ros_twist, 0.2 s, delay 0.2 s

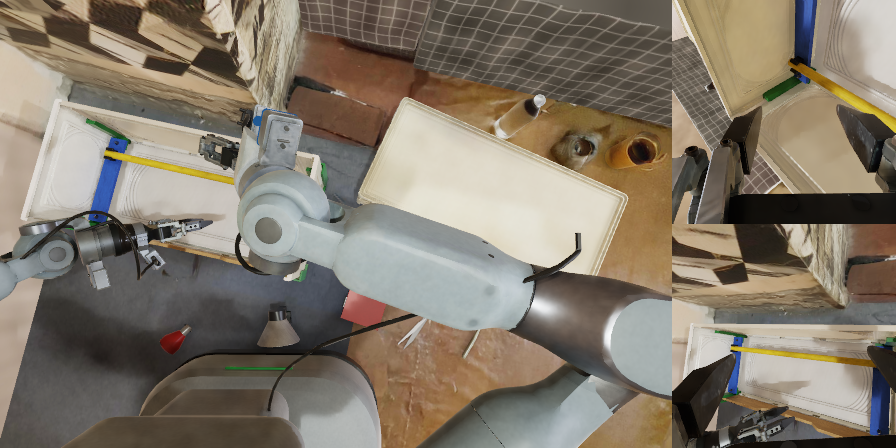R 498 -32 519, 51 36 -78, -5 -89 -45, 101. L 384 122 279, 25 -77 -58, 15 63 -76, 60. Camera 303 -199 1137, 9 2 -100, 0 -100 -2

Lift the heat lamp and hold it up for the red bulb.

right_twist: {linear: {x: 0.000, y: 0.000, z: 0.000}, angular: {x: 0.00, y: 0.00, z: 0.00}}
right_gripper: {position: 0.101}
left_twist: {linear: {x: -0.088, y: -0.026, z: -0.050}, angular: {x: -0.09, y: 0.58, z: 0.43}}
left_gripper: {position: 0.060}
